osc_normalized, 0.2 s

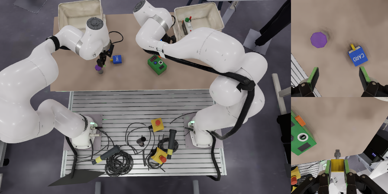R 390 -170 175, -16 -50 -85, 30 -85 44, 30. L 374 212 123, 6 6 -100, 93 -38 3, 81. Camera -141 -26 1069, 28 0 -96, -1 -100 -1

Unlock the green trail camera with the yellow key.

[0.018, 0.185, -0.148, 0.165, 0.344, 0.218, 1.00, 0.001, -0.004, 0.000, 0.000, 0.000, 0.000, -1.00]
